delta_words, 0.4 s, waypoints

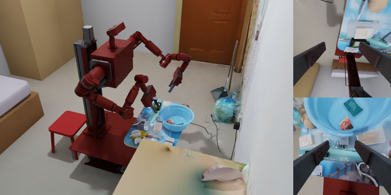R 76 1169 1560, 46 89 1, -30 17 -94, 60. L 194 1139 1804, -42 91 5, -11 1 -99, 80. Camera 1279, 0 56 83, 100 0 0

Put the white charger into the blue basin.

R right 4 down 64 away 7 tipaway 0 close 1 L left 2 down 1 near 3 tipaway 0 close 2
